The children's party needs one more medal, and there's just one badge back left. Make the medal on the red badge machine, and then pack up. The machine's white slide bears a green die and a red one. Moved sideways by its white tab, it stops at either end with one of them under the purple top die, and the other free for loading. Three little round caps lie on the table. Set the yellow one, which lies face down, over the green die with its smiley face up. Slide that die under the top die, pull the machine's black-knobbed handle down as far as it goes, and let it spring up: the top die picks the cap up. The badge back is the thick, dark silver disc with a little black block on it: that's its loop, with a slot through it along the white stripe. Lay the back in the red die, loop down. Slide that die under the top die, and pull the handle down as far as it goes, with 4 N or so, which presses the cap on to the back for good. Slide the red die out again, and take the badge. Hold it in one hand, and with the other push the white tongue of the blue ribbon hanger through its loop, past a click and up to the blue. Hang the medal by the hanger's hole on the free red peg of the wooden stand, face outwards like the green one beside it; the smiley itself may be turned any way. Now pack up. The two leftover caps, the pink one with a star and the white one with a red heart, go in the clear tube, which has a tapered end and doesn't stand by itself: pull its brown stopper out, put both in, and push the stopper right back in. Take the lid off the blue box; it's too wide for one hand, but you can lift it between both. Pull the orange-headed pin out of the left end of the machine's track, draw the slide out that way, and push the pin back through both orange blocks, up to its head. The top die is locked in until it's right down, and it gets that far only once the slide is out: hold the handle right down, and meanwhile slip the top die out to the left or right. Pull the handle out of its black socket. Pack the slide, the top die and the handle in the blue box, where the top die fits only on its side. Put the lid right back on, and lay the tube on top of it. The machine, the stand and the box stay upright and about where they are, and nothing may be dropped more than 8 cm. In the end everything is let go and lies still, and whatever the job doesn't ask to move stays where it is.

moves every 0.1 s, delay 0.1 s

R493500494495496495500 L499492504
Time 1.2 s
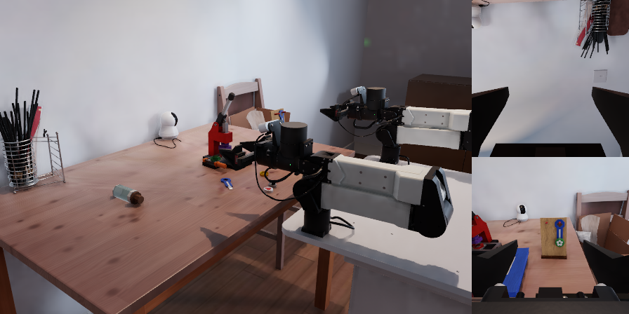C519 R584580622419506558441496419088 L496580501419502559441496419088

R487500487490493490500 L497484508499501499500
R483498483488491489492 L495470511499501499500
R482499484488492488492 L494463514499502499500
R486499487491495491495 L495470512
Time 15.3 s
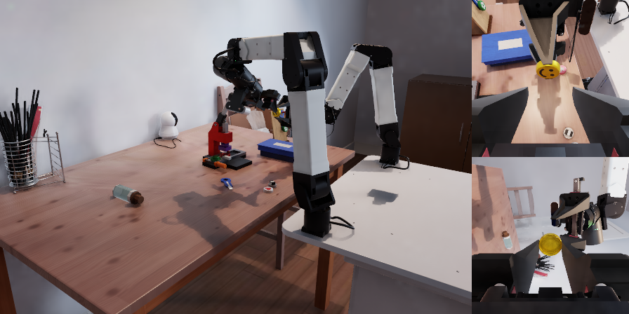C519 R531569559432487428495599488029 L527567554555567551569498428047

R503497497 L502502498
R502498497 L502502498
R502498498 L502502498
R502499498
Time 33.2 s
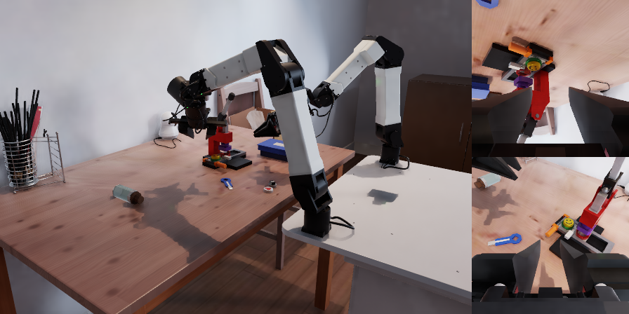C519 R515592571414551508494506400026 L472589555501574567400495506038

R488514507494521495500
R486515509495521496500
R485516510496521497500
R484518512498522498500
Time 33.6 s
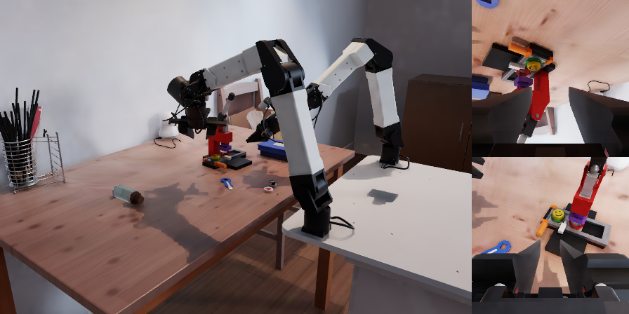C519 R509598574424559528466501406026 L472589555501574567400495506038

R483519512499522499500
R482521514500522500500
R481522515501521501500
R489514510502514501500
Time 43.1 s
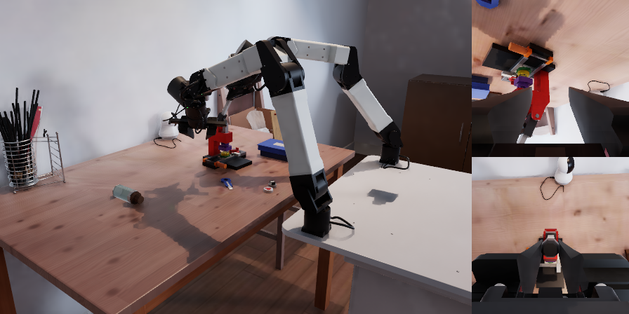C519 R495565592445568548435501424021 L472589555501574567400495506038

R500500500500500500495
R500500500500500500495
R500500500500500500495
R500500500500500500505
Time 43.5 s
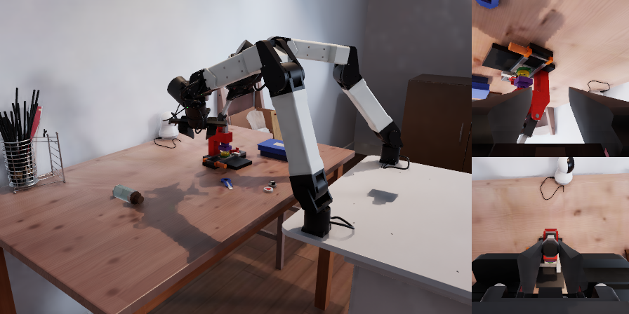C519 R495565592445568548435501424021 L472589555501574567400495506038

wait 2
R504503497502500503500
R508507494504500505500
R511512490506500508500
R511514489507500508500
R509513490507500508500
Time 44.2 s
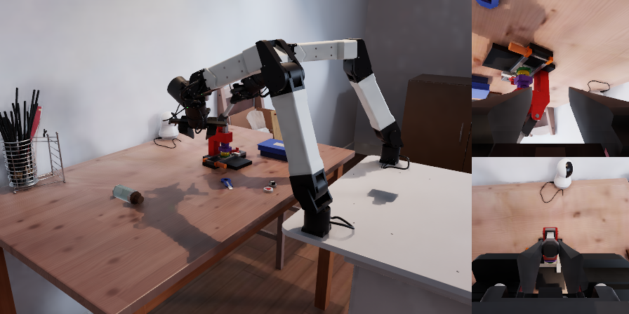C519 R499569589439559553435501424021 L472589555501574567400495506038

R504507495504500505500
R503506496502499503500
R504508497502499503500
R505509496503499503500
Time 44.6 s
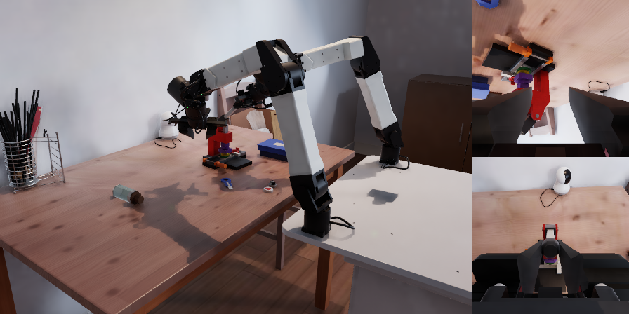C519 R501571587436553556434500425021 L472589555501574567400495506038

R504509495503499502500
R504509496502499502500
R504509496502499502500
R504508497502499502500
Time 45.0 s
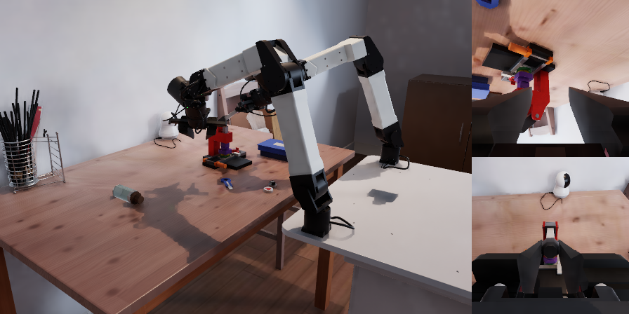C519 R502574586434547558434500425021 L472589555501574567400495506038

R503507497
R502504498
R501502499
R501502499
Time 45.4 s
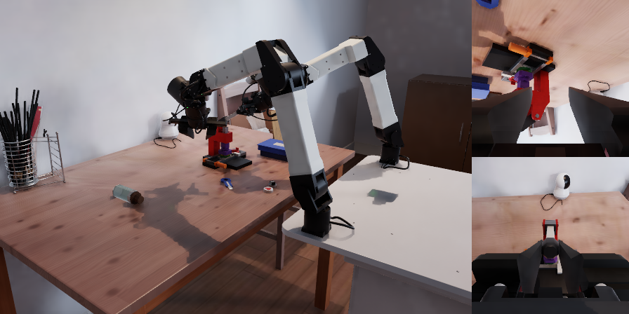C519 R503575585433545559434500425021 L472589555501574567400495506038

R501502499
R501502499
R501502500
hold
hold
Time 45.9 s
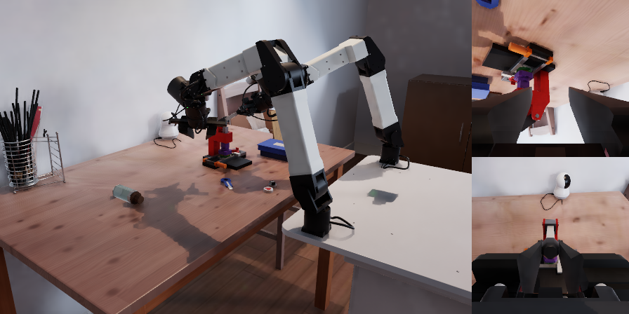C519 R503576585433545559435500424021 L472589555501574567400495506038

R501503499501500501500
R502506498502500502500
R502505498502500502500
R502505498502500503500
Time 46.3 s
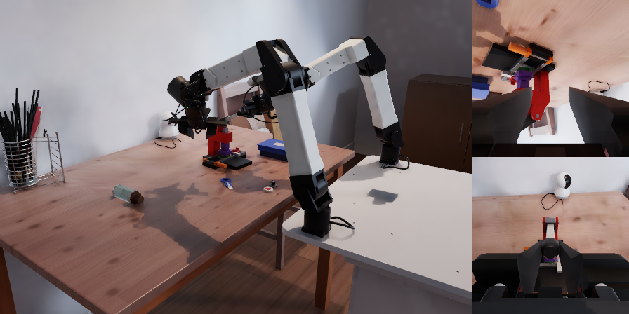C519 R504577585432544559435500424021 L472589555501574567400495506038

R502505498503501503500
R501504498503501503500
R501505498503501503500
R502506498503501503500
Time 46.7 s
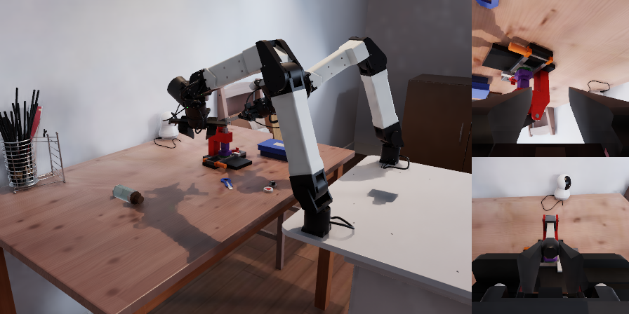C519 R505579584430540559435500424021 L472589555501574567400495506038

R501505498502501502500
R501506498502501502500
R502508498
R502509498
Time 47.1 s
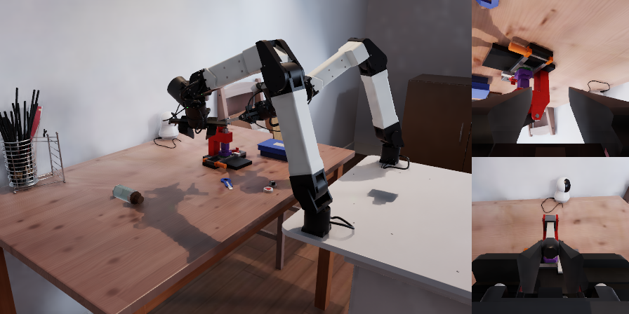C519 R505580584429537560435499424021 L472589555501574567400495506038

R502512497
R503514496
R503515496
R503518496
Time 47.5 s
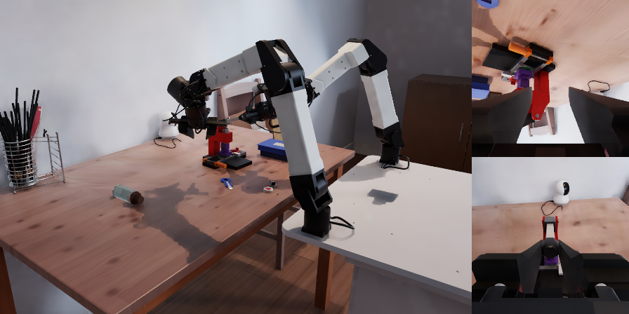C519 R505580584429534561434498425021 L472589555501574567400495506038

R500500500500500500500
hold
R500503499
R501503499
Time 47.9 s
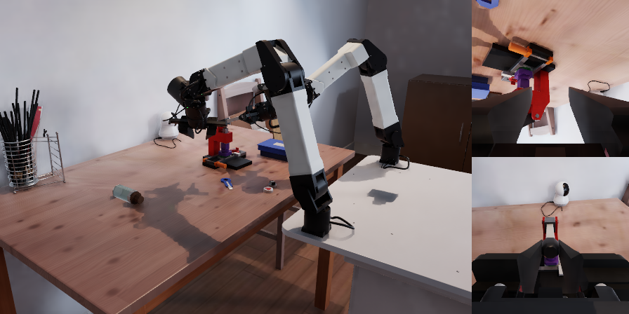C519 R505580584429533562434497425021 L472589555501574567400495506038

R500503499
R500500500499499496490
R499497499498499492490
R500498500498499494528
R501501500499500497528
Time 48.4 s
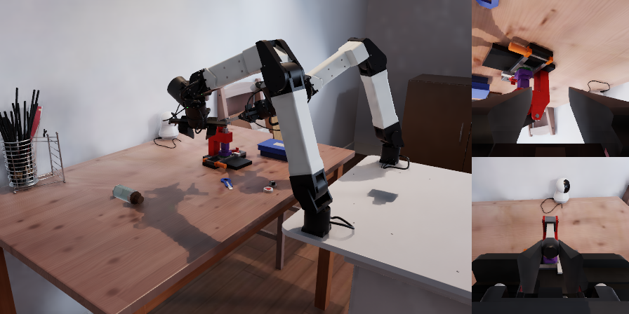C519 R505579584430539560435501424025 L472589555501574567400495506038

R500499501500501501518
R499495502500502503500
R498494501499502503500
R498494501499502503500
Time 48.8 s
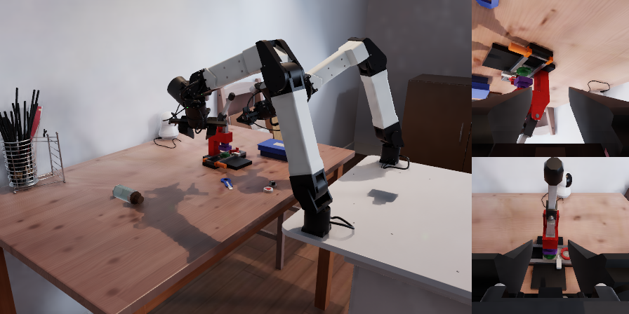C519 R505581584431541559436502423047 L472589555501574567400495506038

R499495502500502503500
R500497502
R500498501
hold
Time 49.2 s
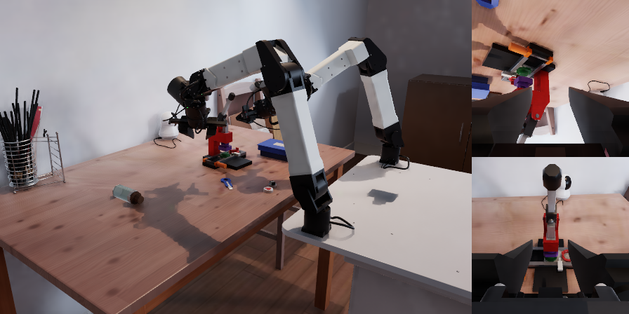C519 R505580584430540560435501424047 L472589555501574567400495506038

hold
hold
R507496494 L508501498497498498500
R515491488 L517503496494497495500
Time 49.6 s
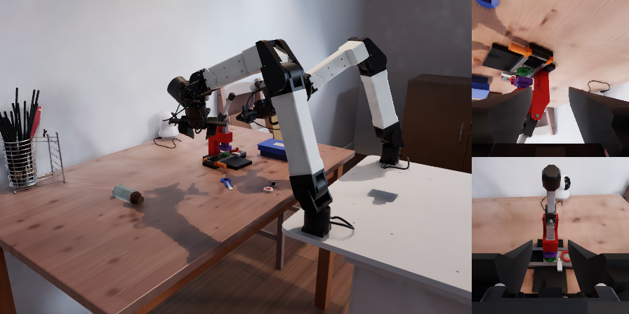C519 R505579584431540560435501424047 L473589555501574567400495506038

R521480493498500501500 L525504492491495492523
R523471502496500503500 L529505489488493491523
R521471507496500503500 L528505489488492492513
R516473513496499503500 L529504489488492492500
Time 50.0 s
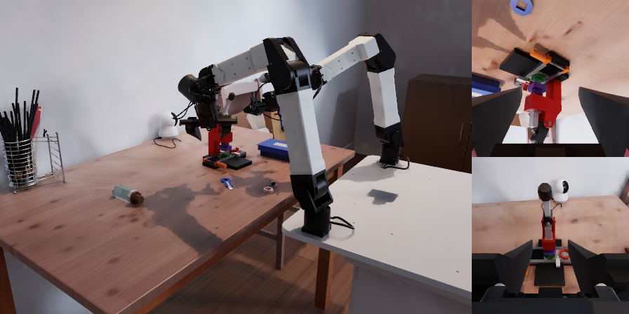C519 R512571581429539559435496424047 L482590553504581559400504501060

R511475519496499503500 L529502488488492493500
R508475522496499503500 L529501488488492493500
R507474522496498503500 L530502488487492495500
R506474523496497503500 L531503487486491496500
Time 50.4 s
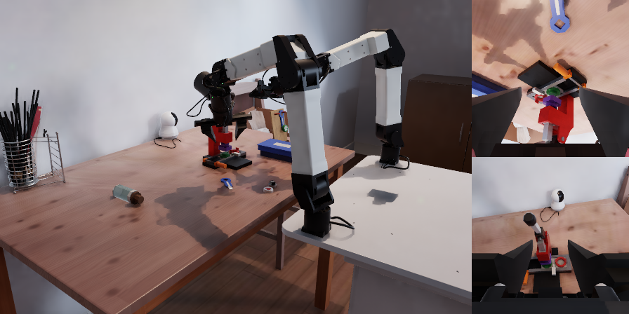C519 R516560589427538557435488425047 L494590549507588547401512492061

R505473523497497504500 L531502487486491496500
R503483513498497502500 L531506487486490498500
R501494503 L533510486486490499500
R500500499 L532510486487490500500
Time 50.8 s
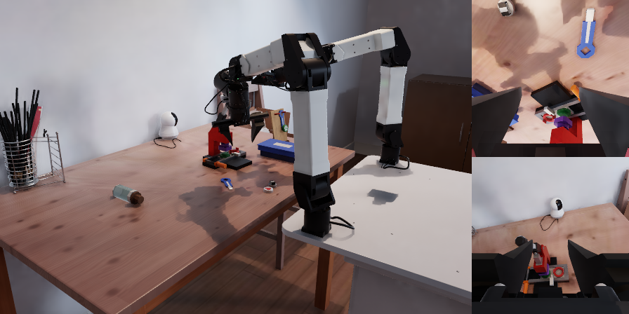C519 R517552596425536555436482425047 L507591546507594533403514481061

L528514487488491502500
L527519488489491503500
L527522489489491503500
L516513494493493503500
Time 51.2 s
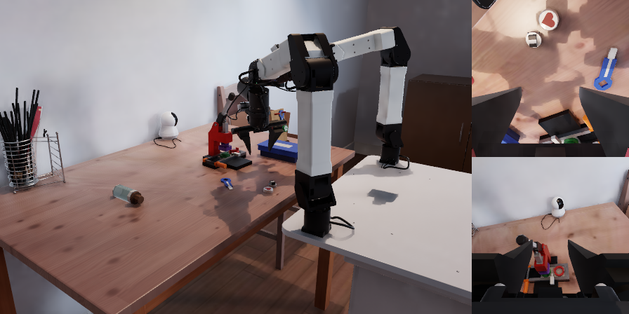C519 R517553595424537554437482424047 L520598541504598518405509471061

L511516495495494504500
L511522494495494505500
L513523495495495504500
L509518497496496504500
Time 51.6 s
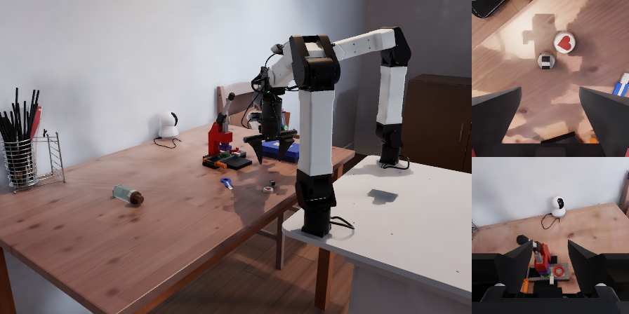C519 R517553595424537553438482424047 L528606539500599510406504465061

L503516499498497503500
L498514499499498503500
L496512500499498502500
L497510500
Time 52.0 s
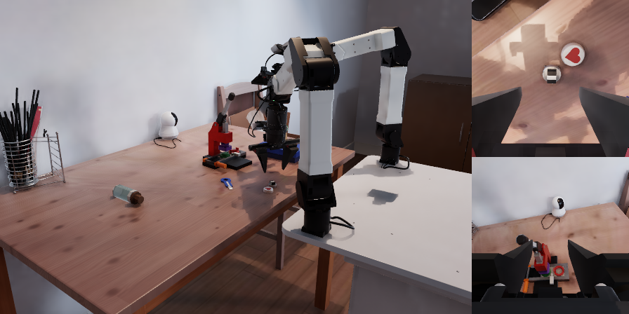C519 R517552595424537553438482424047 L530611538499600509407502463061

L497509500
L498508499
L498508499
L498508499
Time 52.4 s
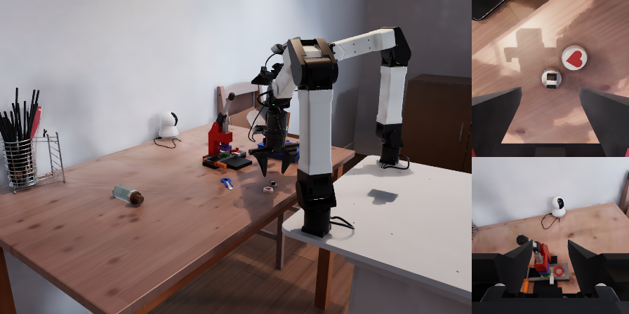C519 R517552595424537553438482424047 L530614538499600508407502462061

L497506500
L497503500
L497501499
L497501499
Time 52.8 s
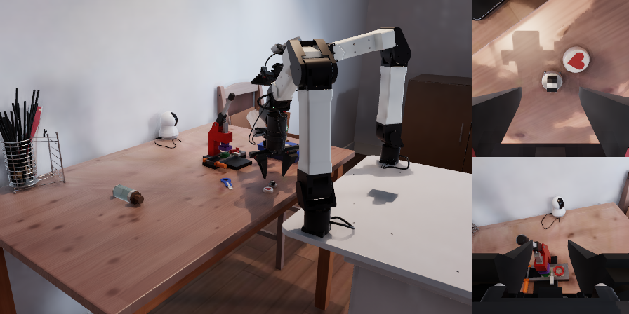C519 R517552595424537553438482424047 L530615538499600509407502462061

L497501499
L498501499
hold
hold
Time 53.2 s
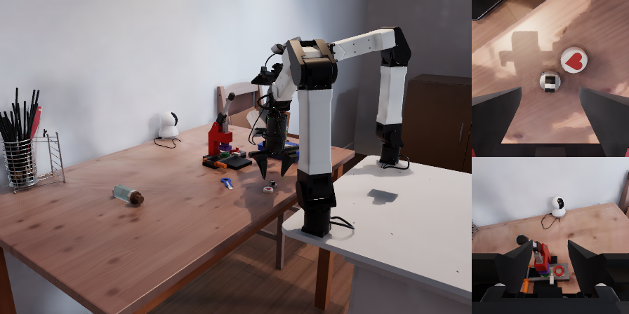C519 R517552595424537553438482424047 L529616538498600508408501462061

hold
hold
L500503500
L500506500
L500508500
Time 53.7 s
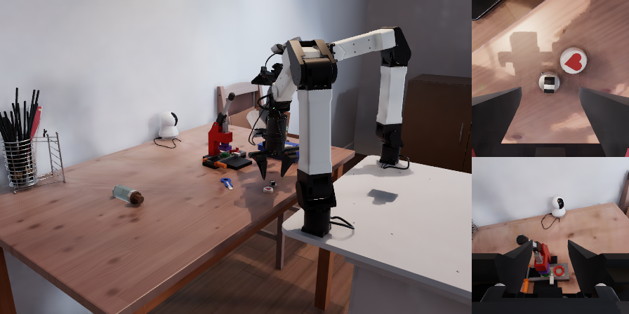C519 R517552595424537553438482424047 L529616538497600508408501462061

L500507500
L500507500
L500507500
L499506501
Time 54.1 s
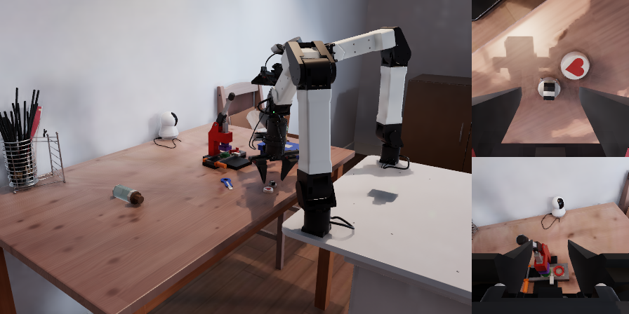C519 R517552595424537553438482424047 L529620538497600508408501462061

L499506501
L499507501
L500506500
L500506501
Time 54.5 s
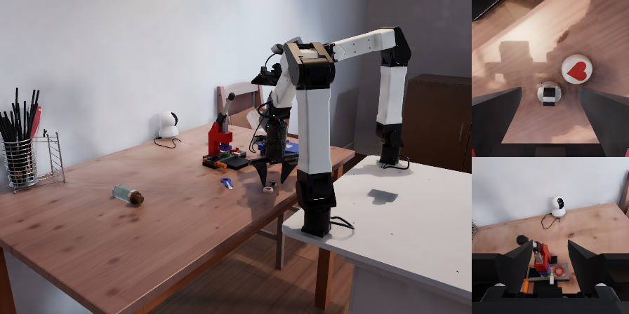C519 R517552595424537553438482424047 L529622538497600508408501462061

L499507501
L499507500
L500500500
hold
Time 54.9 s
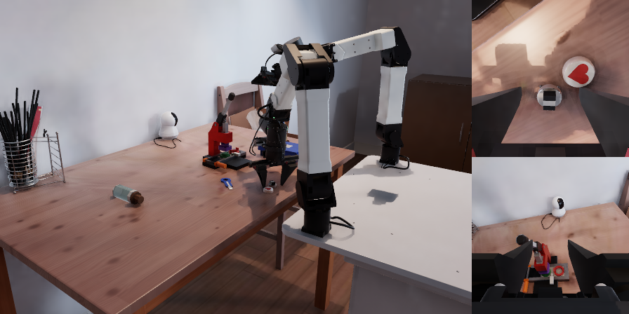C519 R517552595424537553438482424047 L529623538497600508408501462061

L500500499
hold
L500499501
L499499502
L500499502499500500460
L500499500499500500460
L500499499500500500460
L500499499500500500472
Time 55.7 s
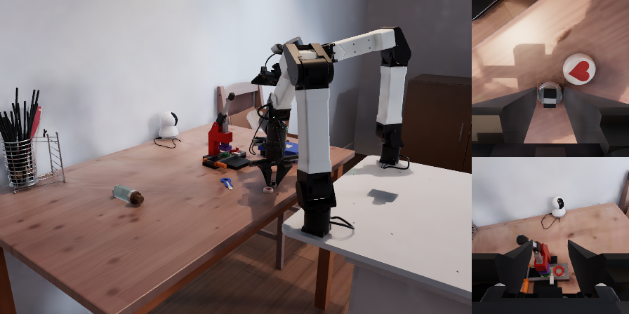C519 R517552595424537553438482424047 L529623539497600508408500462026

L500499500500500500476
L500499500500500500476
L500499500500500500476
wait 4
R502510495500493500500 L500491500
R503520489500485499500 L500483500
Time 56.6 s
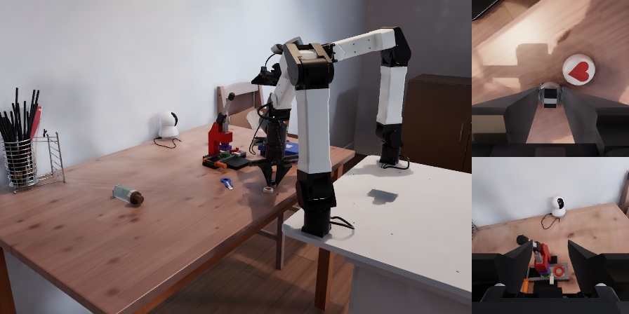C519 R518553595424538553438482423047 L529623539497600507408500462024

R503523487500481500500 L499472501500500498490
R503521487500480501500 L499466500499500496490
R501511491500486502500 L500476499499501496490
R502512491501486503500 L499481501500501491490
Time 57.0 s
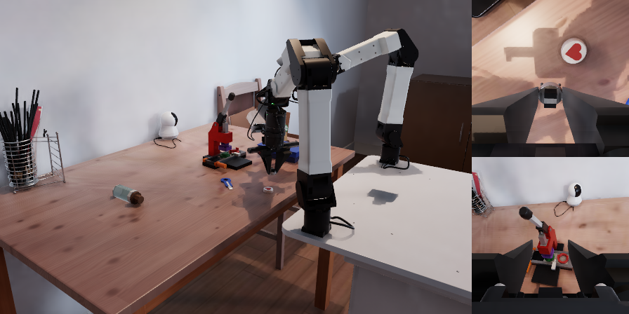C519 R520563592415540535456483412047 L528612540498600509408502461024

R505517490502483503500 L496479506501501485490
R507522488503480503500 L494476511503502481490
R506520487503479505500 L495480510503502480490
R506519487504479507500 L497484510504502479490
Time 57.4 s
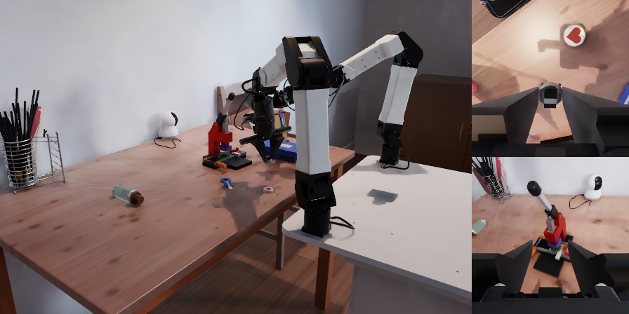C519 R524572589410539517475484404047 L525603543515598512410519461024

R506518487504479508500 L497486511506502479490
R504516486505480508500 L497488512508501480490
R503515485505480509500 L497489512509501480490
R502516485506480509500 L496490513510500481490
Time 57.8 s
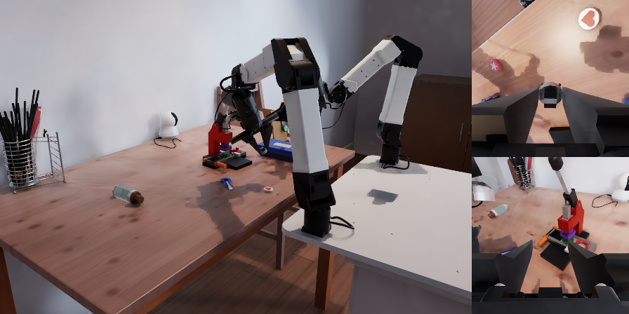C519 R527583584406532493503488401047 L521597549540589521419545463024

R501515484506480510500 L496491513510500481490
R499513482506481511500 L496492514512499482490
R498512481506481511500 L496492513513499482490
R496510480507481512500 L496491514514498483490
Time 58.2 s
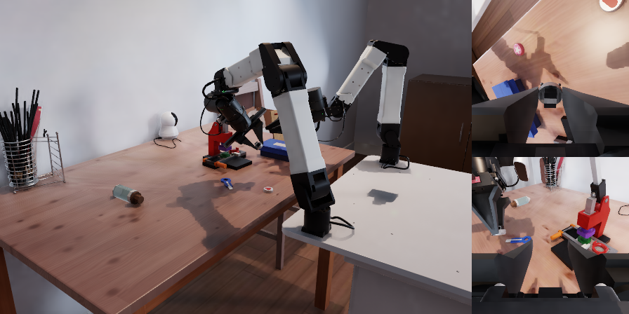C519 R528590580407526475525495403047 L519595553556577531430564468024

R495509479507482512500 L495491514514497483490
R491506477506483512500 L495491514515496484490
R489502478505485511500 L495491513514496486490
R492500483504490508500 L497492511511497490490
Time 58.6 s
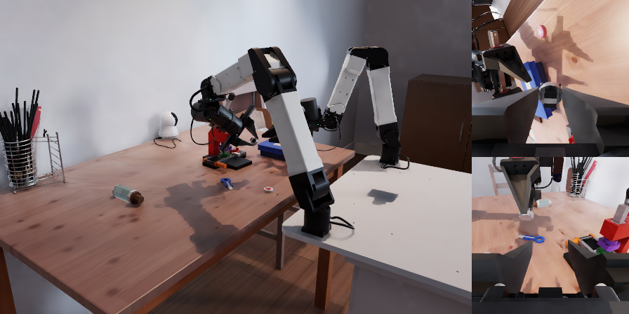C519 R524595572412516455546508412047 L515592558567557547447581476024

R493497486502494505500 L498494508509498493490
R492495489501497503500 L498494507508499494490
R492495490 L498496506507499494490
R494498493 L498497505506498495490
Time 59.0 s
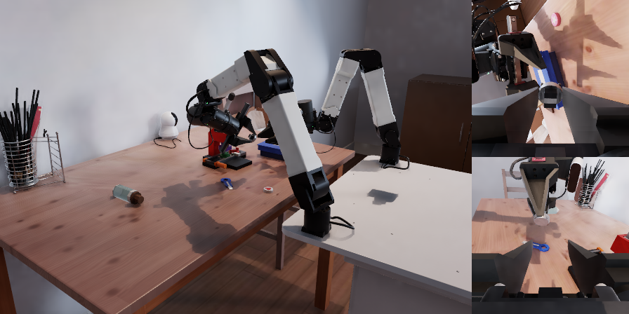C519 R521593568414512451550512414047 L515591560569550552452586481024

R494500494 L499496504505498496490
R494501495 L499496504505499496490
R494500494 L499495504505499495490
R494500494 L499496504505499495490
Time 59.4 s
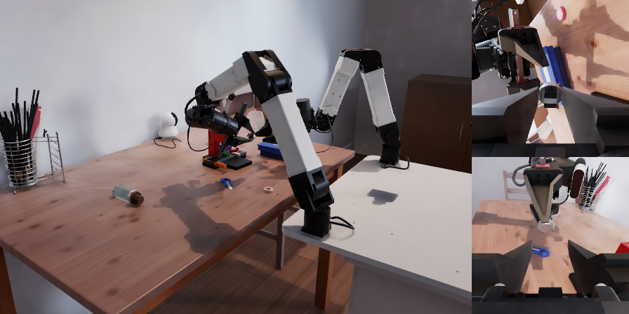C519 R519592566414512451551513415047 L514590561570545555455588484024

R497502496 L500498503504499496490
R499503498 L500498503503499498490
R500503499 L500499502
R500503499 L500498501
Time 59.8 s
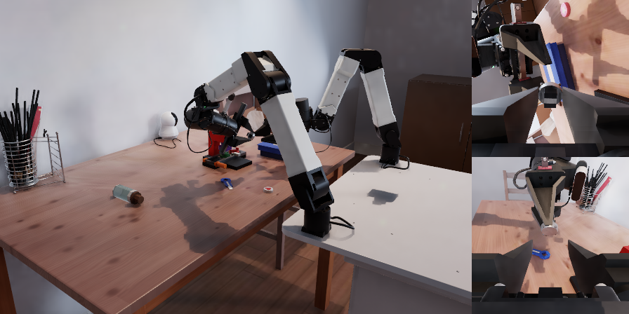C519 R518592565414512450551513415047 L514590562570543557457589486024

R500503499 L501498501
R500503499 L501498501
R500502499 L500498501
hold
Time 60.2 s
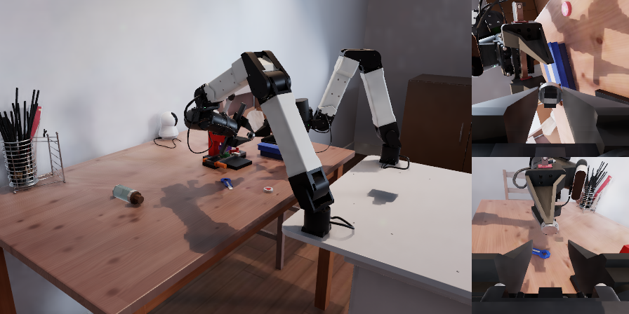C519 R518592565414513450551512415047 L514589562570541558458590487024

hold
hold
hold
R496498497
R492495495
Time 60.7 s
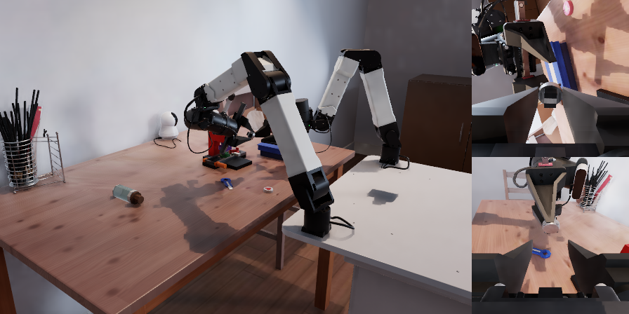C519 R518592565414513450551512415047 L514589562571541558459590487024

R492495494
R494497496
R495498496
R494497496
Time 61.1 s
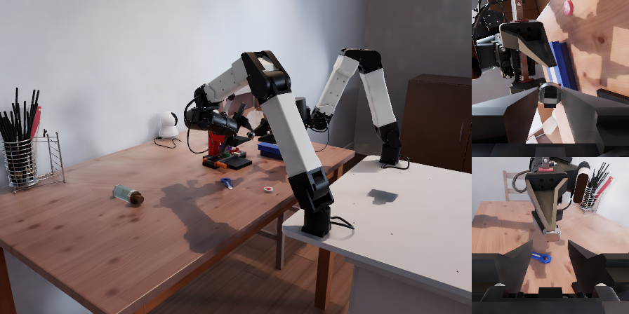C519 R515591563414513450551512415047 L514589562571541558459590487024

R494497496
R494497497
R496498498
R498499499500499500460
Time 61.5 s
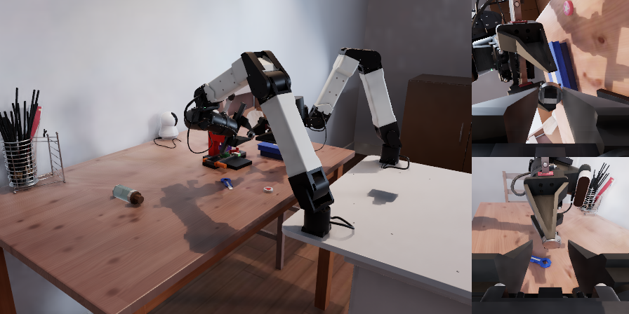C519 R513589561414513450551512415047 L514589562571541558459590487025

R499500500500499500460
R500500500500500500467
R501500499500499500476
R500500500500499500476
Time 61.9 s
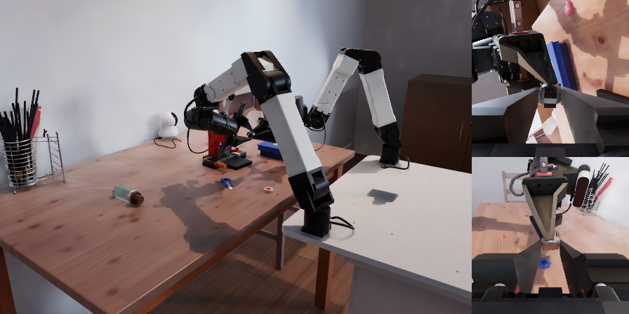C519 R513589562414513451551512415025 L514589562571541558459590487024

R500500500500499500476
hold
hold
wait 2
L500500500500500500521
